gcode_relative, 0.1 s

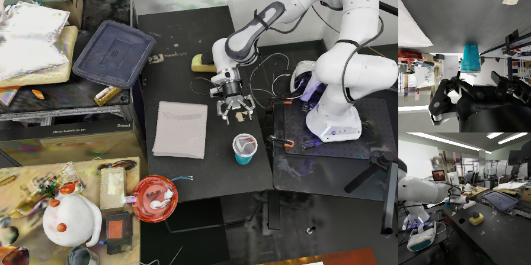R 349 76 123, -29 89 -36, -95 -31 0, 88. Camera 443 720 1252, 5 -46 -89, -100 -10 0

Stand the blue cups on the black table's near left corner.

G91 G1 X0.0 Y0.1 Z-0.3
